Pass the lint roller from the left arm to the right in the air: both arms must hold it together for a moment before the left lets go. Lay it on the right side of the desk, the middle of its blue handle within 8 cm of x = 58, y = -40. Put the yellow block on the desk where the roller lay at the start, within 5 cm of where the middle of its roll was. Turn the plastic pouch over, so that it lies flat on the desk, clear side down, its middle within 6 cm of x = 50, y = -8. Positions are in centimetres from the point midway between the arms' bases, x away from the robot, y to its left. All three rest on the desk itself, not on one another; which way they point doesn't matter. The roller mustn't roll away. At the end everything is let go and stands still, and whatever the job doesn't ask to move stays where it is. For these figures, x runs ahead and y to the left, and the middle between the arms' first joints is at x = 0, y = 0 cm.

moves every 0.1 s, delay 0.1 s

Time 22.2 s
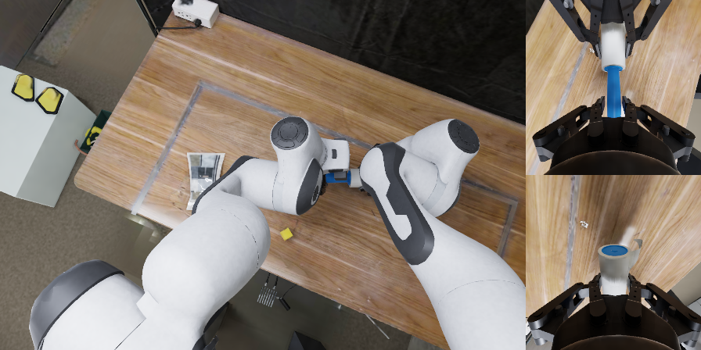C576 R568725300473596500497499400046e565611195 L542725302534594499496500400041e464602224

R509502502 L498501501500500500508
R512503502 L497501501
R512504502 L497501501
R509503502 L497501501
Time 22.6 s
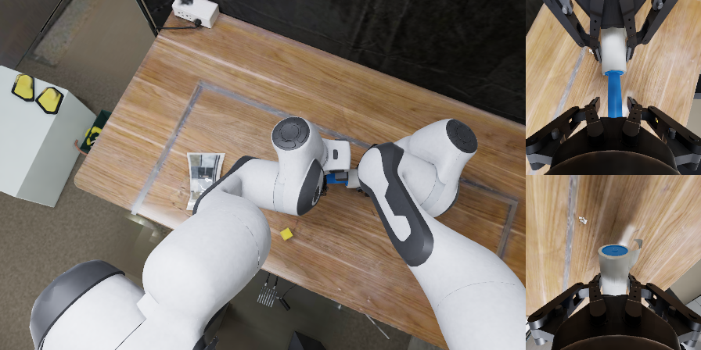C576 R567724300473596500497499400046e565610195 L543725302534594499496500400055e464602224

R505503503 L498501501
R502503503 L498501500
R500503503
R500503503
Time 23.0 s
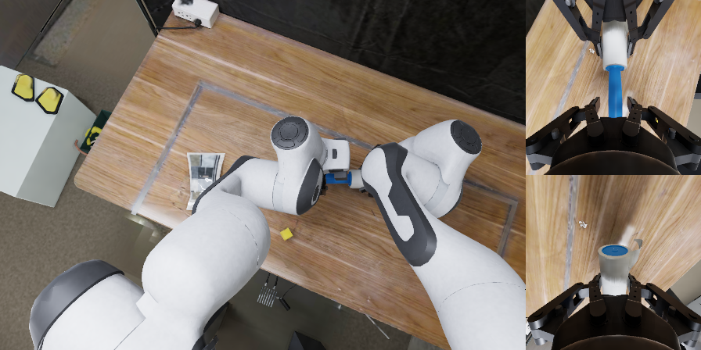C576 R569724300473596500496499400046e565610194 L542725302534594499496500400055e464602224

R510503503 L496493499
R519503502 L493486499
R537503500 L481479500500500502500
R552502499 L470474499
R567503494 L452480498500500505500
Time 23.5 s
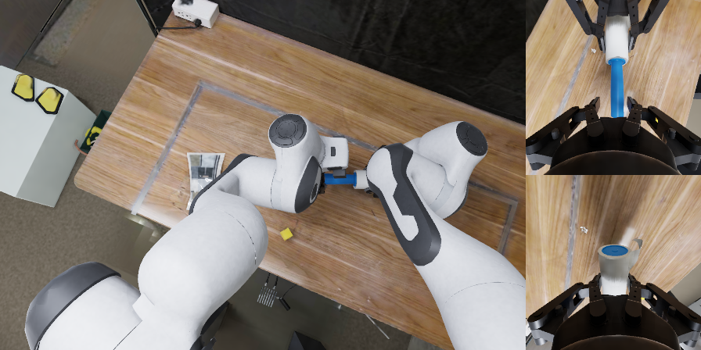C576 R574725299474597501497500400046e566611194 L540723303534594499497500400055e463601223

R574504488499500501490 L436489497500500507500
R577506478499500503490 L423504495500500510500
R576508472499499503490 L416514494500500511500
R573509467499499504490 L414521493499499511500
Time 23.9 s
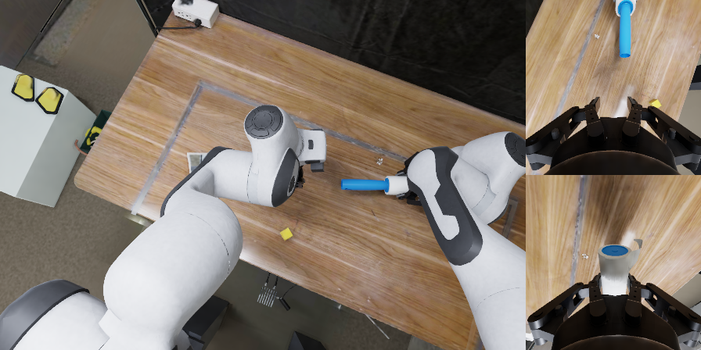C576 R597726294475597502496501400046e573612194 L523721306528596500498501400055e458598220

R571509464499500505490 L415523493499499511500
R569509464499500505490 L417522495500499511500
R568508464499500506490 L418521496501500511500
R568508466500500506490 L420520498502500510500
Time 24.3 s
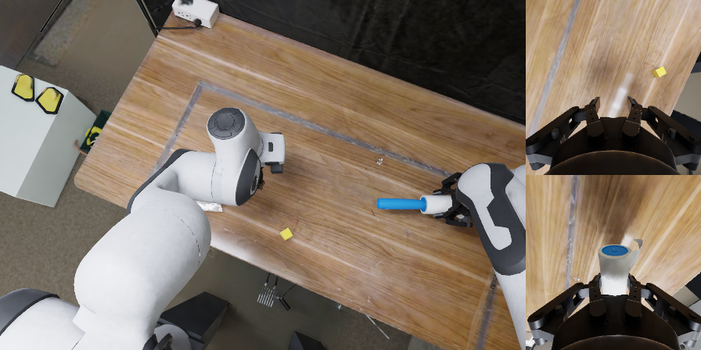C576 R621730282473596501497500400046e582613191 L497729306517599498500498400055e453597220

R569509467500500506490 L420520498502500510500
R568511469501500506490 L425520499502499510500
R566514471501500506490 L429519499502499509500
R560521476501500505490 L444517500502500507500
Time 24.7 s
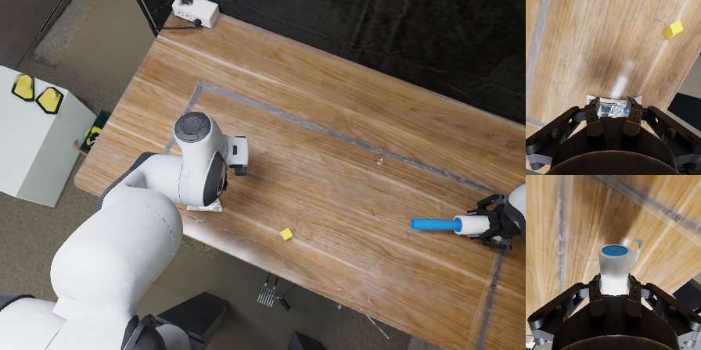C576 R643732269470596500497500400046e591617188 L472735307506600499502499400055e449597221

R554527480500501505490 L456515500501501506500
R542534488500500504490 L475511500501501504500
R532538494500500504490 L489509501501501503500
R521536500500500503490 L498507502502501502500
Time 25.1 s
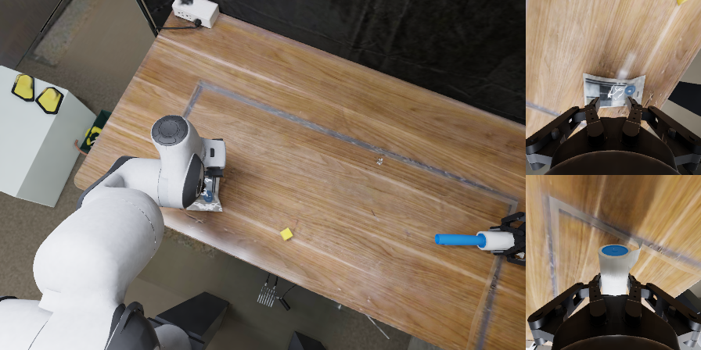C576 R660740260469595500497499400046e600624188 L459738306502600499503499400055e447597222

R514532503 L500506502
R509523505 L500506501
R506515506 L500506500
R505506506 L500505500
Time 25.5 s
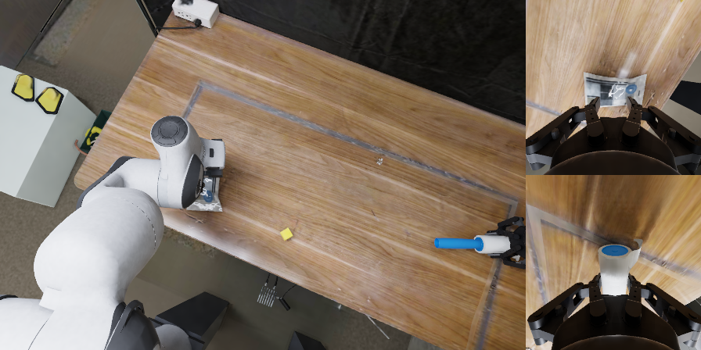C576 R663751258467594499497498400046e604632191 L458739307501600500502500400055e447597223

R504501505 L501504500
R504498505 L502502500
R503498504
R503499504
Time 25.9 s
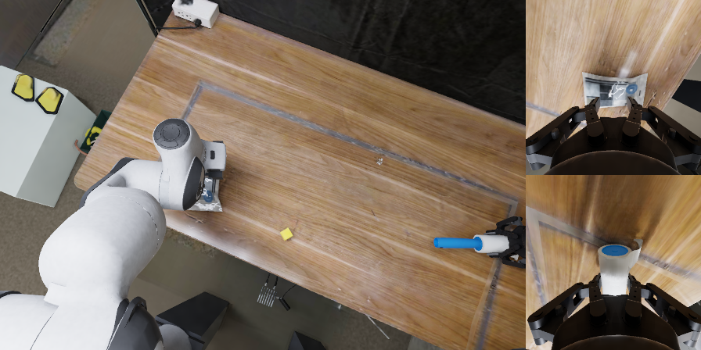C576 R664752259467595499497498400046e605633191 L458740307500600501501501400055e447597223

R502499503
R502500503
R501500502
hold
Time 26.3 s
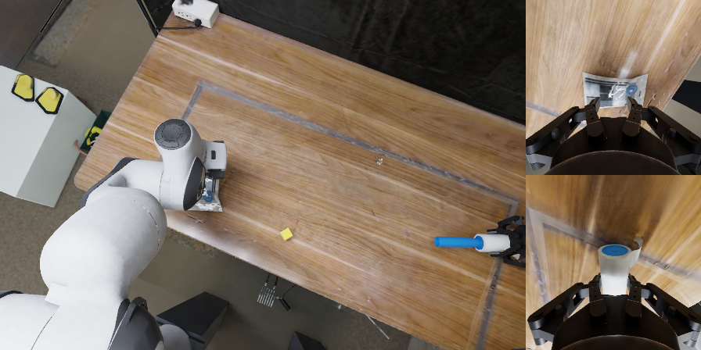C576 R664752259467595500497499400046e605633191 L458740307500600501502501400055e448597223

hold
hold
R498499501
R499499501
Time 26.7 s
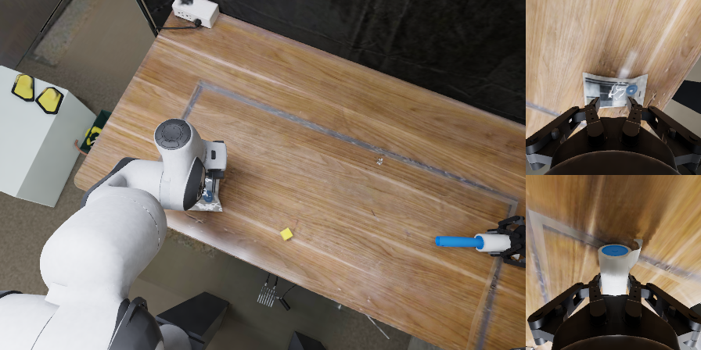C576 R665752260467594501497499400046e606634191 L458740307500600501502501400055e448597223

hold
hold
hold
hold
R499500500501500500529 L499505500
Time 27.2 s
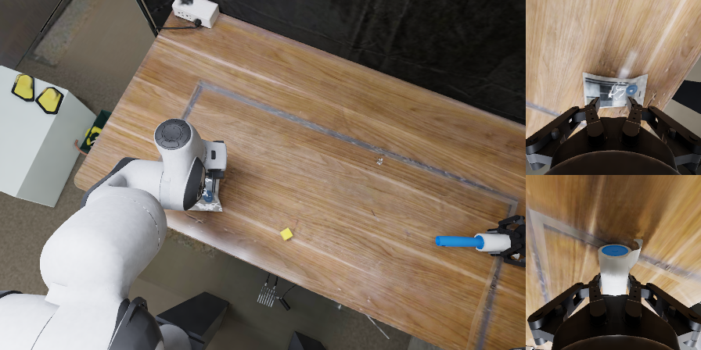C576 R665752260466594501497499400046e606634191 L458740307500600501502501400055e448597223

R499500500500500500529 L499512500
R500500499500500500529 L499522500499501500500
R500500499500500500522 L499533500
R500491499500500500510 L499538500
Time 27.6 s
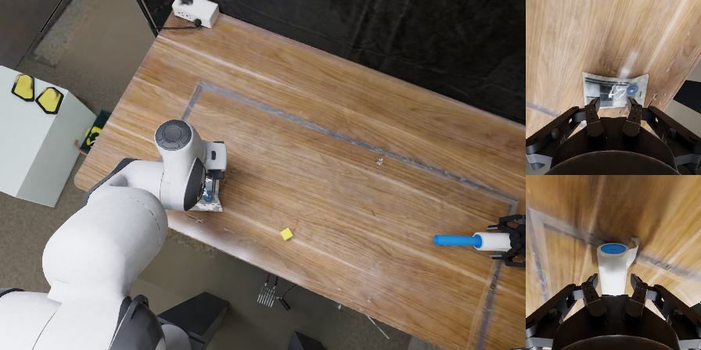C576 R664752260466594501497500400070e606634191 L458742307500600501502501400055e448598225

R500482499 L500540500
R498465499 L500533502
R497450499 L501525503
R485444498502495499500 L501516505
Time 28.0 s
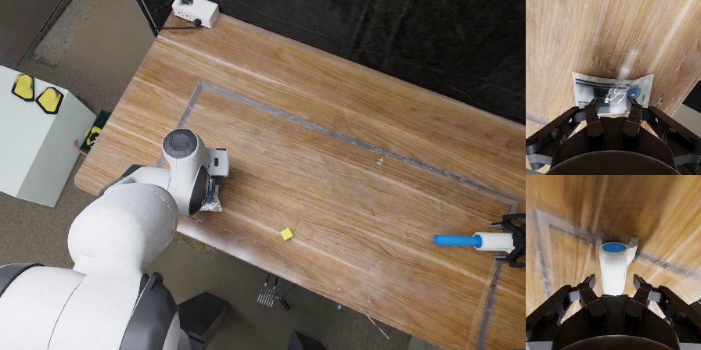C576 R665748260466594501497500400075e605632190 L458751305498600500502500400055e450602230

R474444497503491497500 L501509507
R451458495505482495500 L499507501
R431473491506476494500 L497507496500500498500
R415488489508470491500 L493507486500499498500
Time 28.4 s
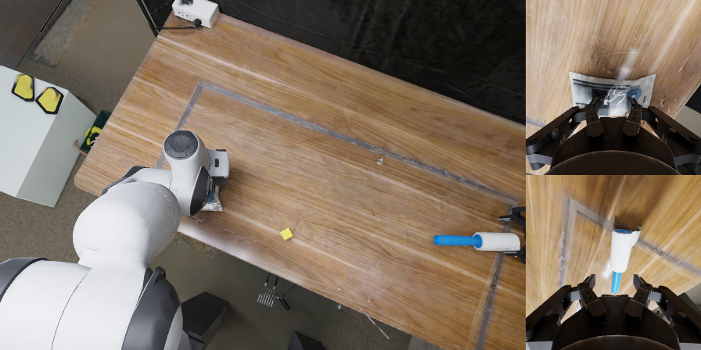C576 R659733264466594504507507401075e600623187 L458753305498600500502500400055e451603232

R405497486509466489500 L489507476500498498500
R401500483509464488500 L485507464499497498500
R402499481510463487500 L481505454498496498500
R405498480510463487500 L478504447498495498500
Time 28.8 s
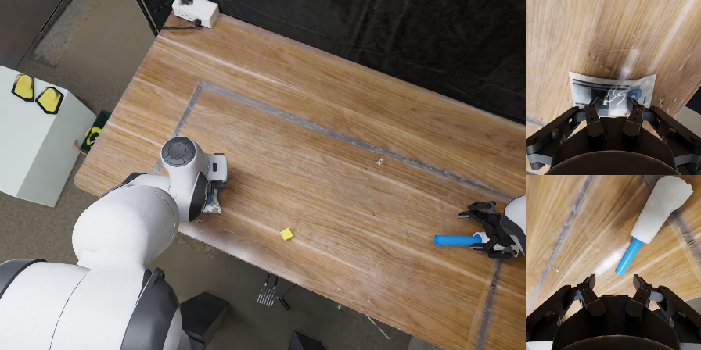C576 R632732267471595506540518410075e588610182 L456754303498600502504502400055e450602231

R408497480511463487500 L478502444498495498500
R411497481511463487500 L478502442497495498500
R412497482512463487500 L478502442497495499500
R412497484513463488500 L479502446497496499500
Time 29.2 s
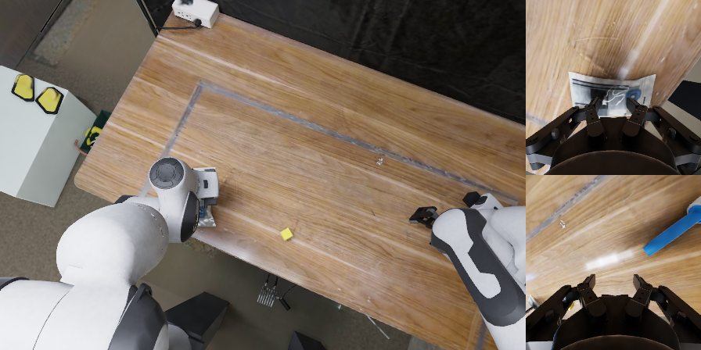C576 R604732267477597508572523434075e576601177 L451754291499600503509503400055e448599226

R412497485513463488500 L480502448497496499500
R412497486513464489500 L483502455498496499500
R413497487514464489500 L486502462498496499500
R414497488514465489500 L489496471498497499500
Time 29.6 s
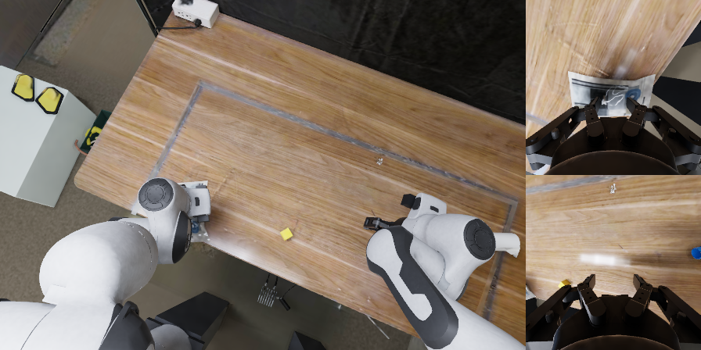C576 R575732267482597514593522470075e566596173 L447754280499600502512503401055e445596222

R415497488514465489500 L492490479498498499500
R416497489514465489495 L493482483496495497500
R417498490514464489495 L496475484494492494500
R423498490513466490500 L496474483491483488506
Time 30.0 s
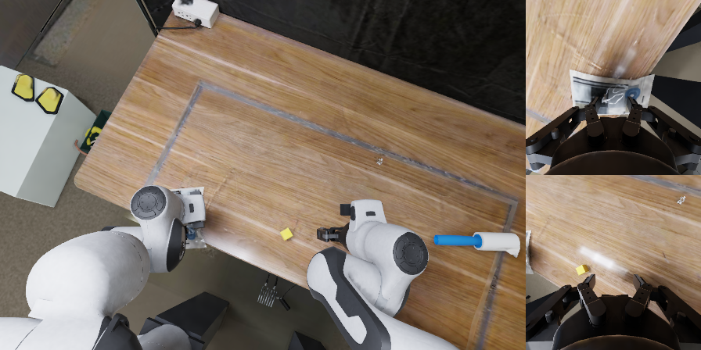C576 R547732267483596522598515509072e558595172 L444752276499600501516501401055e443594218

R428499491512467490500 L495473484489475483506
R444500492510473491500 L493479483486467478509
R456502494509478493500 L491484485484462474500
R476504494506486495500 L490488487483459472507
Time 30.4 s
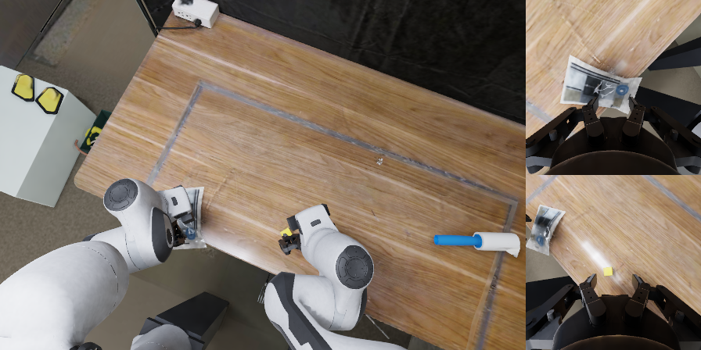C576 R524731266482595527591505541070e553595172 L442747270515598490542485411063e439592211

R491506495504492497500 L490491490482457471500
R501507495502496497500 L491493492483457470506
R504506495502497497500 L491495494483456470500
R504506495501498498500 L490499495482456471506
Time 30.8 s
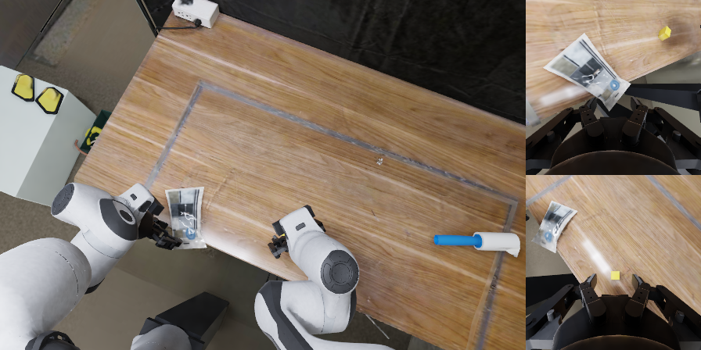C576 R519730266482594529588502548070e552595172 L439743264547587487568454443069e433592210

R502506495 L489501496482455472500
R501505495 L489507498483459475500
R500503496 L489511501485463477500
R500501498 L491518504489472482500
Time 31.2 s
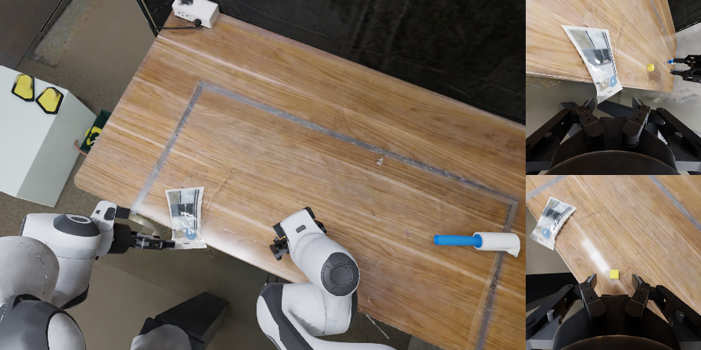C576 R520732265483594529587501549070e552595173 L436743259572570499569429486074e428594217

L492523507492479486500
L494525511496487491500
L496525513499493494500
L498518515502497496500
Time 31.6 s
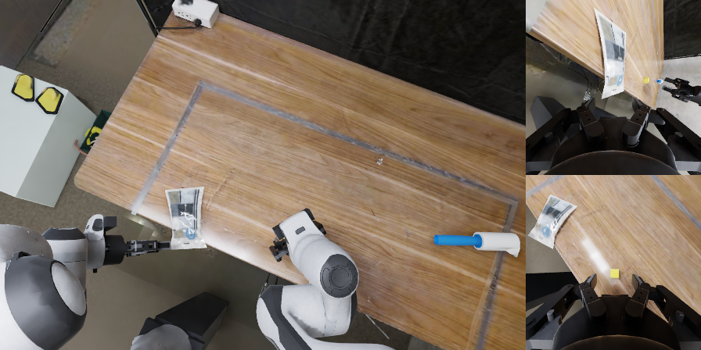C576 R519732265483594529587500550070e552595173 L433748257579561508561421509074e425600227

L500511515504498497500
L501505515505499497500
L501502514506498497500
L501501514506498497500
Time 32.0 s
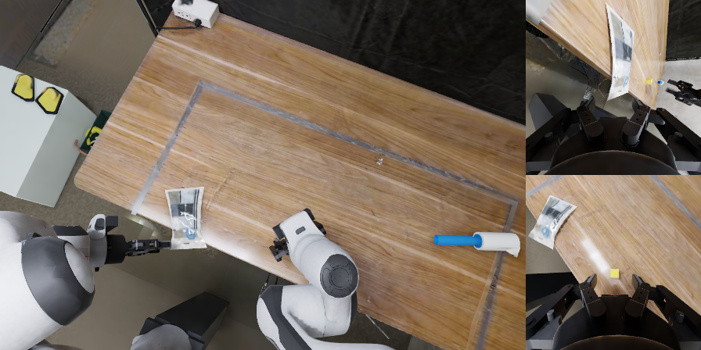C576 R520732265483594529587501549070e552595173 L433752257579561506560421511074e425603233

L501501514506498498500
L500502511505499498500
L500502506504500499500
L500502503
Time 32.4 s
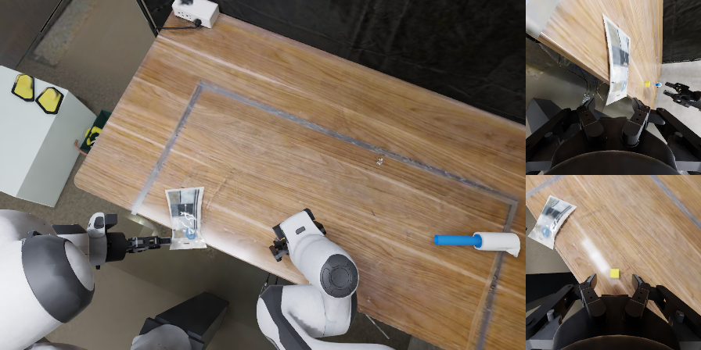C576 R519732265483594529587501549070e552595173 L433751260580559510558419509074e424603233

hold
hold
hold
hold
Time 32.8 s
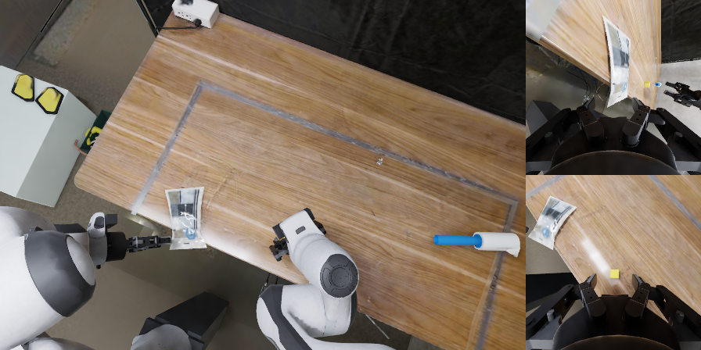C576 R519732265483594529587501549070e552595173 L433752261580559511558419507074e424604235

hold
R500507500 L504501501
R500513500 L507503501
R500526501 L514506502500501500500
R498539501 L519510501
R496549501500500501490 L523513500
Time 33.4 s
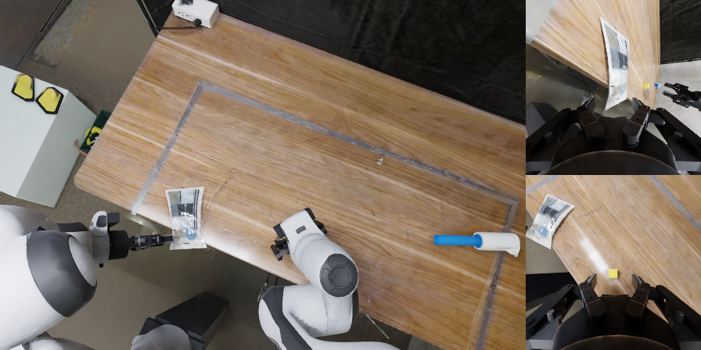C576 R520734266484594530587499549070e552596175 L435752262581558512557418507074e424605235

R495555501500500501490 L525515498498502501500
R495550503500500501486 L524515497498503502500
R495544505500500501495 L523514496498503503500
R496532506500500501495 L518512496499502504500
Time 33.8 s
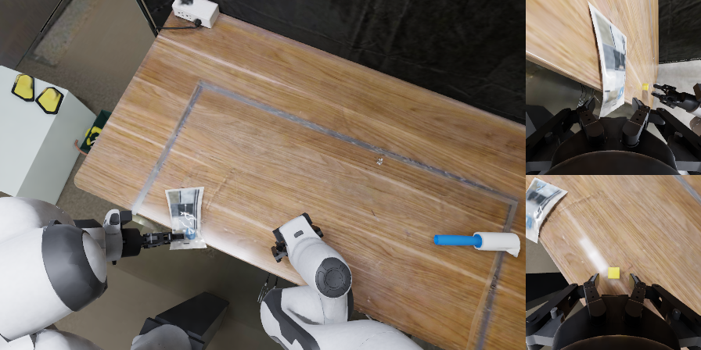C576 R520746264484594530587499549058e551602185 L443755264582556511556417507074e426607238

R497524507 L514510496499501504500
R498516506 L507504495499501503500
R498510505 L503499493499501503500
R498508504500500500460 L500492493499501503493
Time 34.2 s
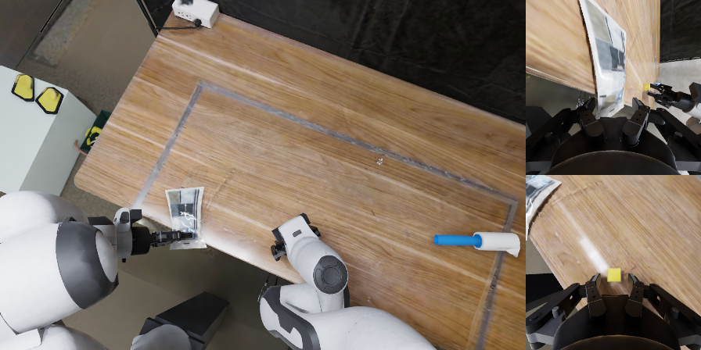C576 R520751265483594529587500549055e551606190 L447757265582556510556417506074e428608240

R498507503500500500460 L499486493499500503493
R498507502500500500460 L499479493499500503476
R498508502500500500461 L498473492499500503483
R499508501500500500475 L497469491498501503460
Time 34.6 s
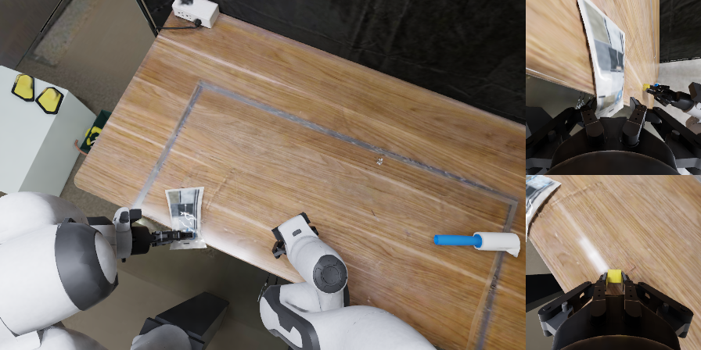C576 R520751266483594530587500549026e551606191 L447756265582557511556418506058e428607239

R499507501500500500475 L499465493498501502470
R500501501500500500475 L499466493498501502460
R500494501 L500467494499500501467
R503485510499501500490 L500472491498500501481
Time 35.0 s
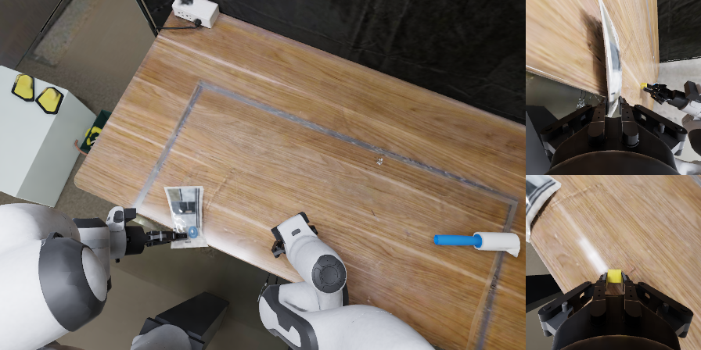C576 R519751266483594531587499549026e550606191 L445751265581557511557418505016e428603233

R505477520 L499478489497500502487
R510474538499502500490 L500484488497501502489
R516472553499503500490 L501488489497501502490
R522476566500504500490 L502490489497501502490
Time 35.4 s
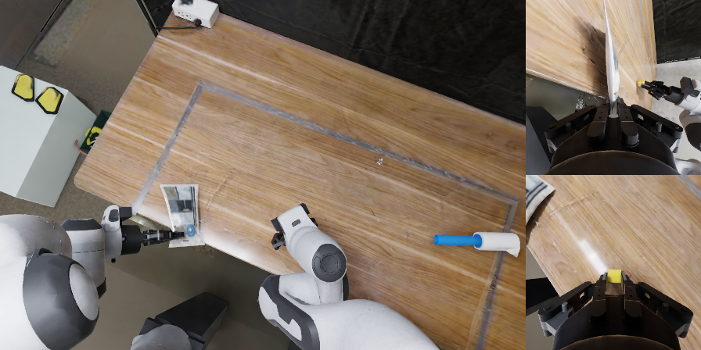C576 R520748273483594530588500548026e551606191 L444746265581557512557418505011e428600228

R524482574500504500490 L502491489496501502490
R523490579499504500490 L502491489496501502490
R520497582499504501490 L502491490497501502490
R518500584499504501490 L501491493
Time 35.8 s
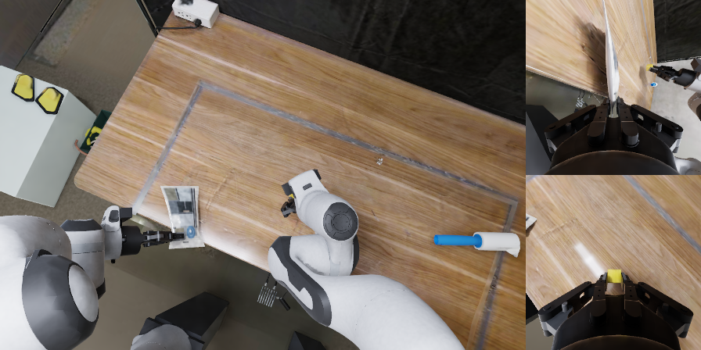C576 R527742294486594531590499544026e553609195 L445746264581557510557418506011e428599227

R517500585499504501490 L501491497
R517498582499504501490 L501493500
R516496579500504501490 L500495502
R512494566500503501490 L499499501
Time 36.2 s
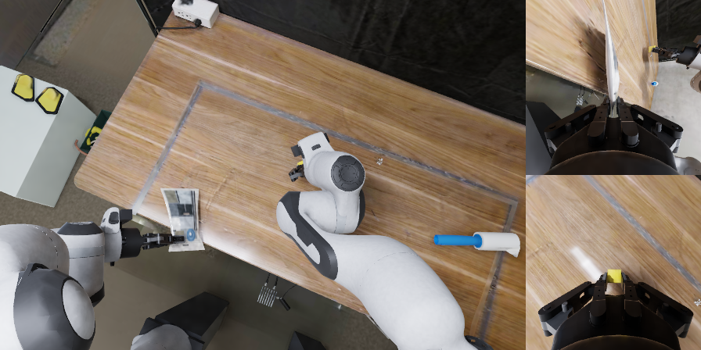C576 R533743317487594531591499541026e555620204 L445744262581558510558419507011e428597224

R509493555 L499501501
R504493535 L499503500
R502493521 L499503500
R500492510 L499503500
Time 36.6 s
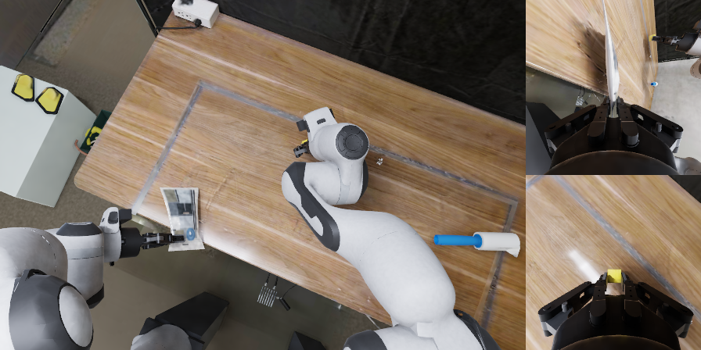C576 R536743331487594531592499539026e556629211 L445743262580559510558419506011e428597222

R499490505 L499503500
R499489503 L499503500
R499488502 L499503500
R500489502 L499503500
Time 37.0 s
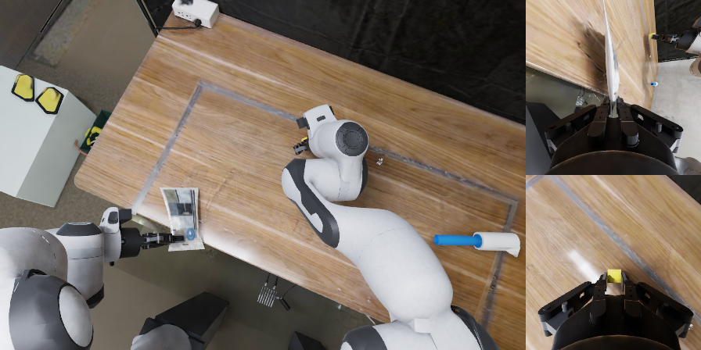C576 R536743333487594531592499539026e556631212 L445743262580559510558419506011e428597222

R500492500 L499503500
R500494498 L499503500
R499496496 L499503500
R499498496 L499503500
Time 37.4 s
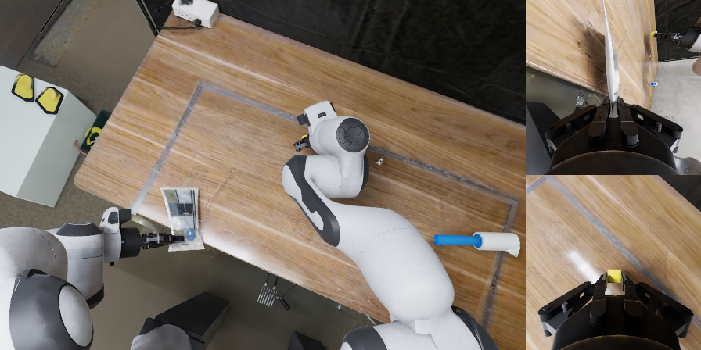C576 R536742334487594531592499538026e555631212 L445743262580559510558419507011e428597222

R500499496 L499502501
R500500496 L499501502
R501500496 L499501503
R502500497 L499500503
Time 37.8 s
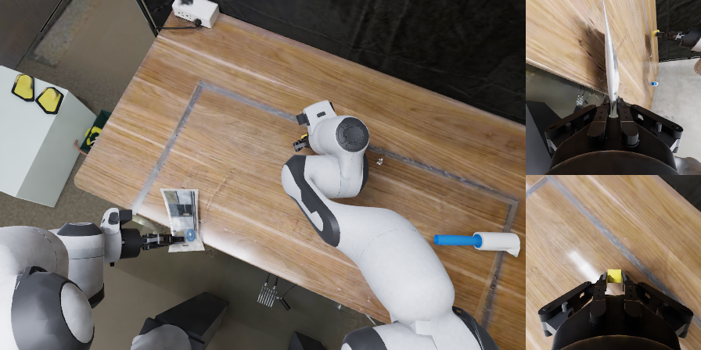C576 R536741334487594531592500539026e555631212 L445744262580559510558419507011e428597223

R501500497
hold
hold
hold
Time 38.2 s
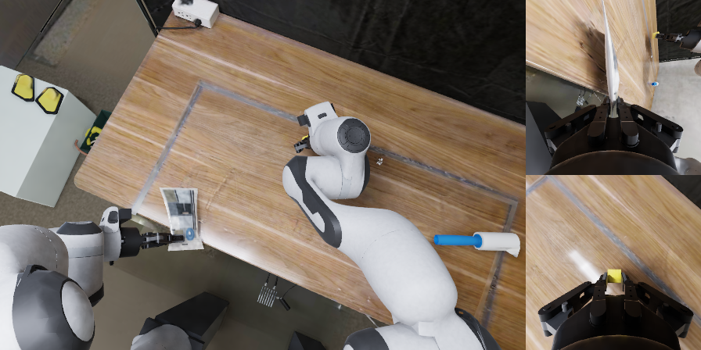C576 R536741333487594531592500538026e556630211 L445744263580559510559419507011e428597223

hold
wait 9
R500506501 L506493503498498500490
R500511501 L511486507496497500490
R501519501 L522471514493494499490
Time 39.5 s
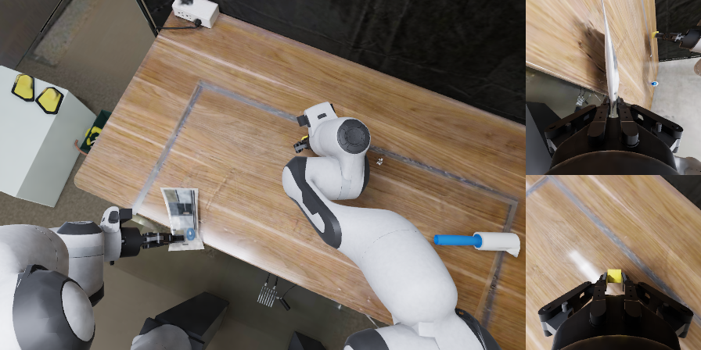C576 R536741333487594531592500539026e556630211 L445744262581559509558419507010e429597223

R501526502 L531457522490491499490
R501530503 L542443529485486499490
R501530504 L548434531480482499490
R501524506 L554433530473475498490
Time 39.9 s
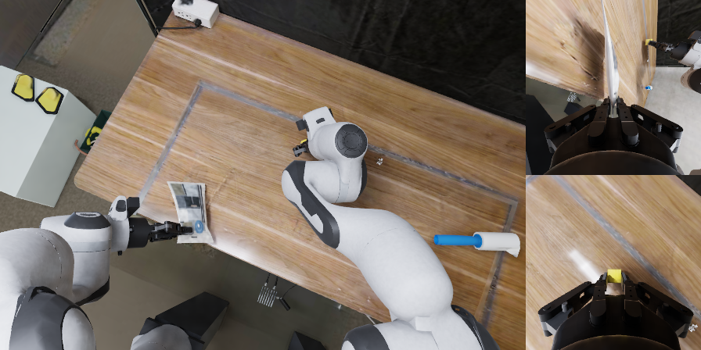C576 R535747332487594531592500539026e556632212 L454736269582557507555419521010e431594216

R502518507 L556434526467470498490
R502510508 L558440522461465497490
R502505509 L560445520457461496490
R502504509501501500529 L561453518453458495490
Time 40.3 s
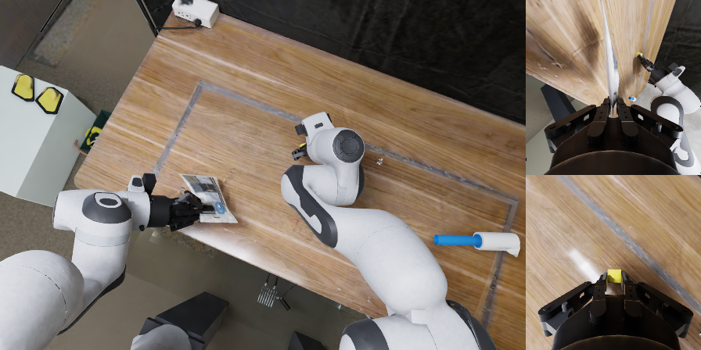C576 R535751331487594531592501539026e556635214 L471718278581558507543433561010e433590201

R502504509501501500529 L562459516451456494490
R502504509501501500529 L563467515448455494490
R502505508500501500521 L563472514447454493490
R502495506500500500509 L565482513446454493490
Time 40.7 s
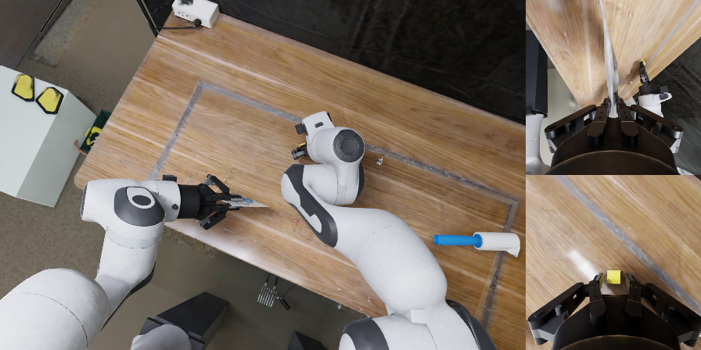C576 R535751332487594531592500538050e556635214 L489709283581558509510471595010e436589193

R501484504 L566490511446453492490
R507467497 L567504509446454492490
R513453490 L567517508447455492490
R528445477 L565531509448457493490
